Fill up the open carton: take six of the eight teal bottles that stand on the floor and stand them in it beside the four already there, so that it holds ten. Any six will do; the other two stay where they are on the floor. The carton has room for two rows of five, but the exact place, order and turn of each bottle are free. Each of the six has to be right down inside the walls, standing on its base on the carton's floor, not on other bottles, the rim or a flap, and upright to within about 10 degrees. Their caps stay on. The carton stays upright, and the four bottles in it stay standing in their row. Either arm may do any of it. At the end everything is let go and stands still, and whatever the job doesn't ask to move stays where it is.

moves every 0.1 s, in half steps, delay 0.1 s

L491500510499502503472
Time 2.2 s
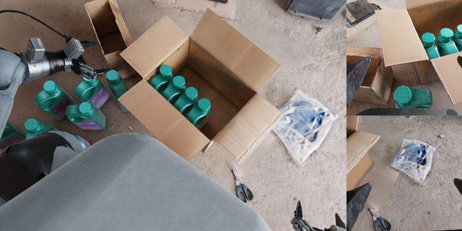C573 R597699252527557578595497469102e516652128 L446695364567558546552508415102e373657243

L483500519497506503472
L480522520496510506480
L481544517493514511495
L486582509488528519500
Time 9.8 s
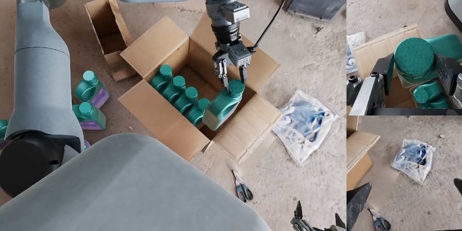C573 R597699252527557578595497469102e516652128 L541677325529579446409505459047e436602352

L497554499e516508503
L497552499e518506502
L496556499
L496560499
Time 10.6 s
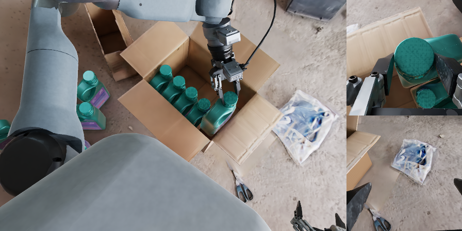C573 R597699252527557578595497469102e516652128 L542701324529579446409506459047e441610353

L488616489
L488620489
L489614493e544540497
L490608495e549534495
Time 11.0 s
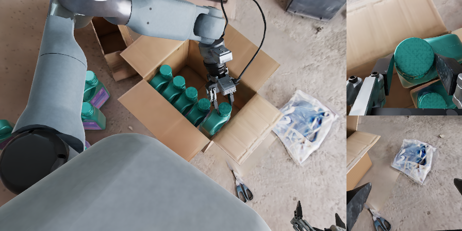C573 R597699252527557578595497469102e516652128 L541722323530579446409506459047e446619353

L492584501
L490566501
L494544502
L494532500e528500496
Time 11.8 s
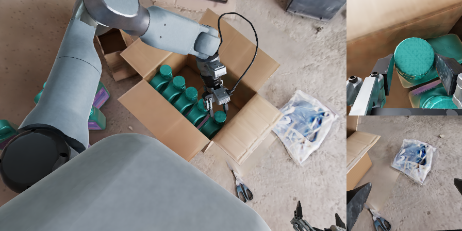C573 R597699252527557578595497469102e516652128 L540740322529579445409505459047e457624352

hold
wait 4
L498502501500502500527
L498502501500502500527
L500502500500500500521
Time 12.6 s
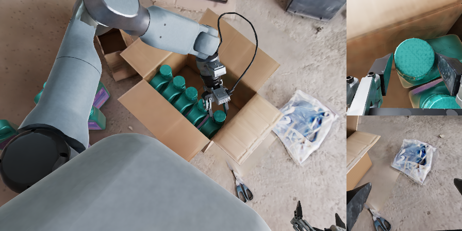C573 R597699252527557578595497469102e516652128 L540740323529579445409505459052e457624352

L499502496498500501506
hold
hold
hold
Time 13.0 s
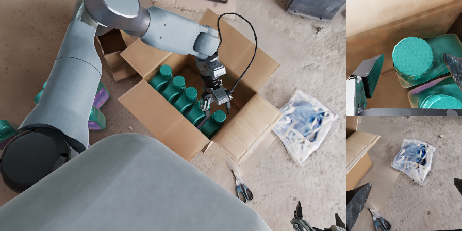C573 R597699252527557578595497469102e516652128 L539741322528579445409504459073e457624352

L503482501
L503468501
L497436503
L491414503e471428508
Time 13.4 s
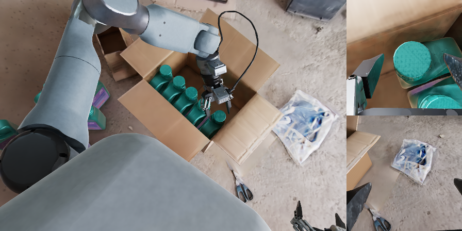C573 R597699252527557578595497469102e516652128 L540738322528578445409504459073e456623352

L463416505512498504500e451410507
L434434506522498509500
L416454498533500516500
L418470495542500521500
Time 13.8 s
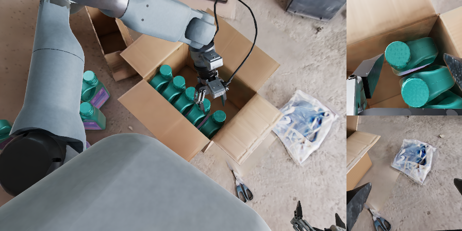C573 R597699252527557578595497469102e516652128 L530724325525586456410504457073e446605353

L420476490543500521500
L420484495544498523500
L406490493540498522500
L396492495537498521500
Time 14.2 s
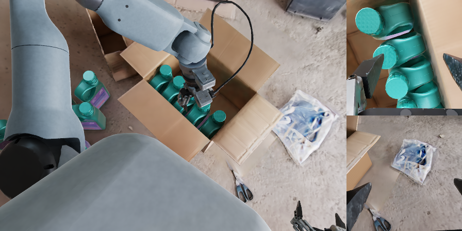C573 R597699252527557578595497469102e516652128 L515722326511598486410504456073e438591350

L372496497522494513500
L358498495506492504500
L348500501499488503500
L351498500498490501500
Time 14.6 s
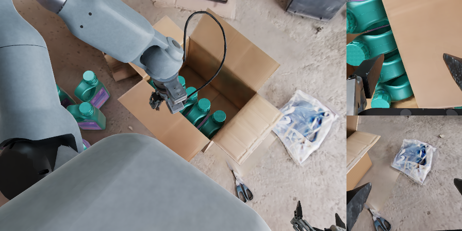C573 R597699252527557578595497469102e516652128 L489722327504600501412503452073e423585345

L368498500498490501500
L386498496498490501500
L411498500499492498500e385524428
L426498501499492498500e410516432
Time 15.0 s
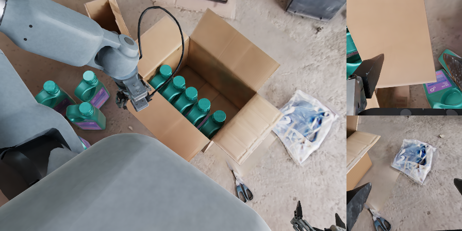C573 R597699252527557578595497469102e516652128 L464722328503600500415503448073e396585333

L433498503499492498500
L429498504500494500500
L413498506501494502500
L400498506501492502500
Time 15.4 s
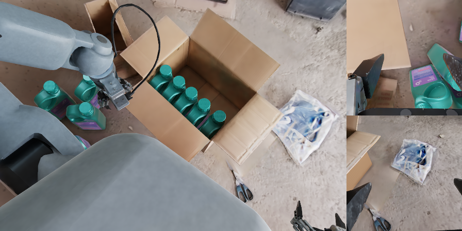C573 R597699252527557578595497469102e516652128 L450722328504600500417504444073e386581322

L379502507501492502500
L365506508499492503500
L375512506499492503500
L395518508501492502500
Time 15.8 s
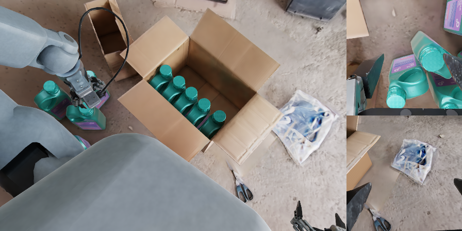C573 R597699252527557578595497469102e516652128 L428723329505600500419504441073e390568316

L434520504
L461520503
L487514500
L495506498
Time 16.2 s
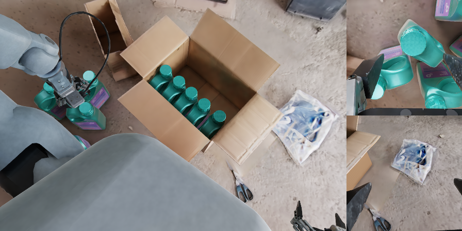C573 R597699252527557578595497469102e516652128 L416727331504600501421504439073e390567316

hold
hold
L499520498
L499538498
L499564498
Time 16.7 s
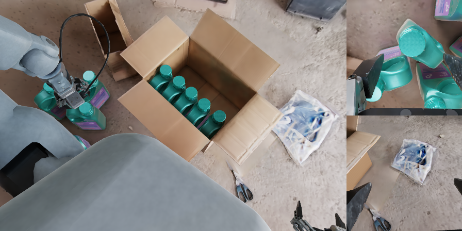C573 R597699252527557578595497469102e516652128 L416728331504600501421504439073e389568316

L498582501
L497568499
L498544501
L498520505
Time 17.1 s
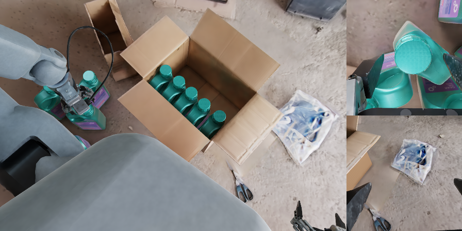C573 R597699252527557578595497469102e516652128 L416742330504600500421503439073e384583320

L500508500
hold
hold
hold
L500500500501500502460
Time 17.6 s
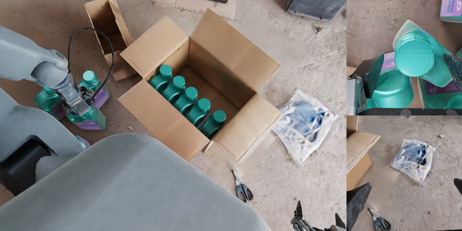C573 R597699252527557578595497469102e516652128 L416744330504600501421504439073e383585321

L500500500501500502460
L502500499500500500471
L499500498498500501487
L499500498498500501487
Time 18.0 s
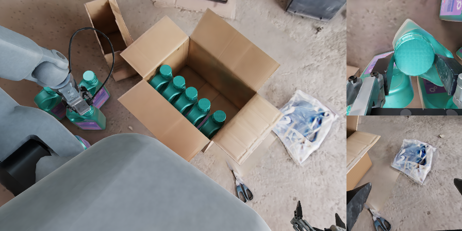C573 R597699252527557578595497469102e516652128 L415744330503600501421503439048e383585321

L500500500500500500487
L500486500
L500472500
L501436502
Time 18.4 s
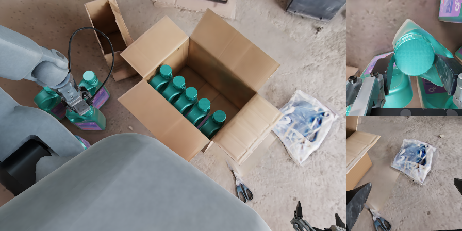C573 R597699252527557578595497469102e516652128 L415743330503600500421503439048e384582320

L501406502
L501378504
L503364501
L509358507
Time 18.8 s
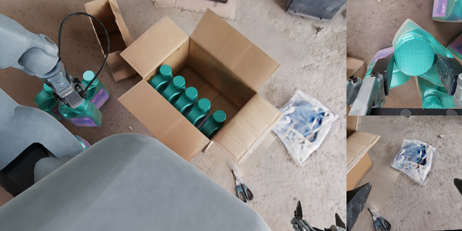C573 R597699252527557578595497469102e516652128 L415723330503600500421503439048e392563314

L515358512502498499490
L537364525502496499490
L551370537503494501490
L574392552504492501490
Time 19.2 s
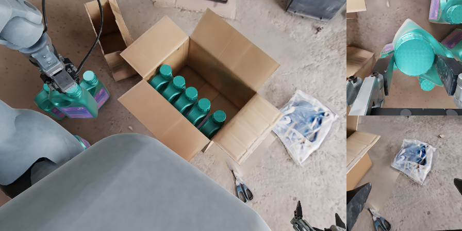C573 R597699252527557578595497469102e516652128 L420695332503600499423502436048e404543298

L585410561504488501490
L597436570503484501490
L606452577503480501490
L615474578501476502490
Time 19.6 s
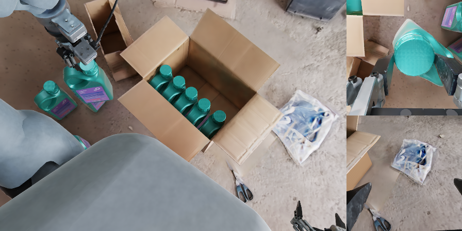C573 R597699252527557578595497469102e516652128 L439679343504600500432503426048e415536295

L618486581503472501490
L620494580503472501490
L622496580501470502490
L624498581500470500490
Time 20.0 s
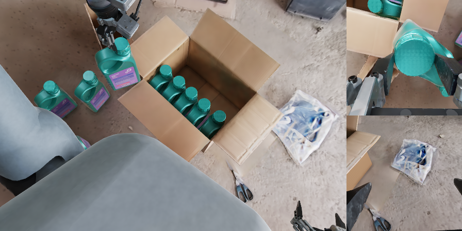C573 R597699252527557578595497469102e516652128 L464677359503600501451503413048e427539308

L624498581502470499490e563536569
L627498582502472499490e566542566
L630496579502474499490
L626498578502476499490
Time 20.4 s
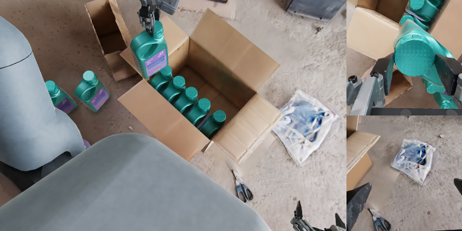C573 R597699252527557578595497469102e516652128 L489677375503600502472502404048e441546321

L621500578502478499490
L600506566502484499490e567554544
L583506555502490499490e553550536
L555508536
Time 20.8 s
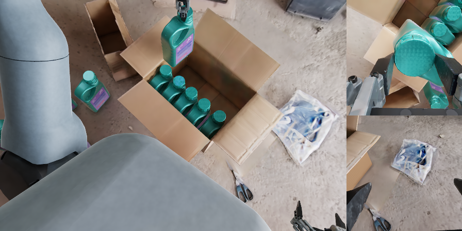C573 R597699252527557578595497469102e516652128 L511678388502600502486503401048e456555330

L538508523502498499490
L516506509
L509500501
L504496501
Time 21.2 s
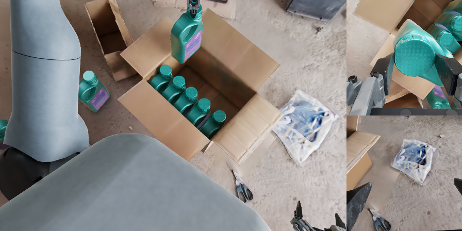C573 R597699252527557578595497469102e516652128 L516680392502600503488503401048e461559333

L504496501
L504496501
L504496499
L504498499
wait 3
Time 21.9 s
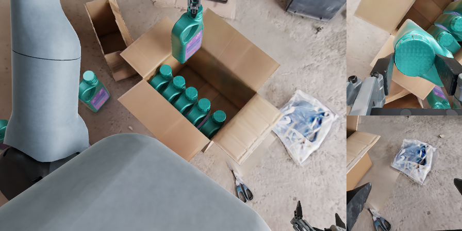C573 R597699252527557578595497469102e516652128 L517679392502600503488503401048e461559333

hold
L500510500
L500522500
L497538499
L495548498499500503490
L495552498
